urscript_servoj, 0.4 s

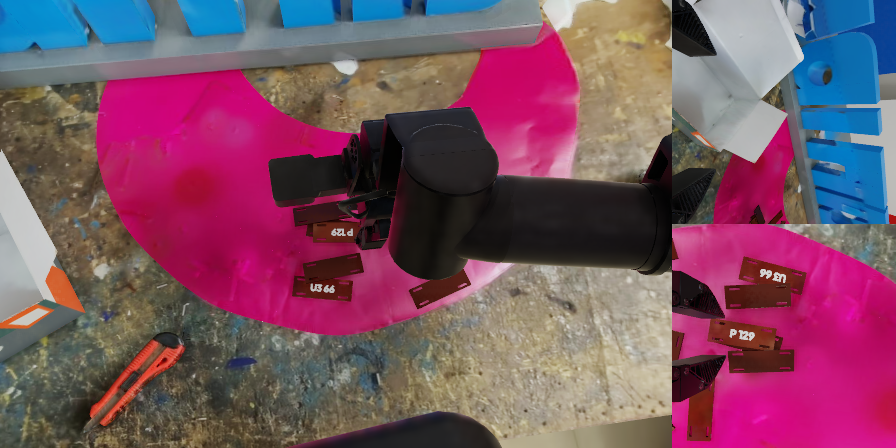R joints -58 -33 79 -116 8 77 66, 391 -64 38, 3 15 -99, 100 0 3, 38. L joints 27 25 76 -151 9 73 -87, 262 446 297, 75 -31 -58, -38 -93 1, 103. Camera 148 -23 850, 29 -1 -96, -14 -99 -4
servoj([-1.0207, -0.5726, 1.3738, -2.0306, 0.1348, 1.3448, 1.1572]) # right
rq_move(160) # right
servoj([0.4690, 0.4384, 1.3293, -2.6328, 0.1551, 1.2752, -1.5114]) # left
rq_move(0) # left

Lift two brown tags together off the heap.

servoj([-0.9865, -0.4813, 1.3337, -1.9925, 0.1233, 1.4470, 1.1280]) # right
rq_move(157) # right
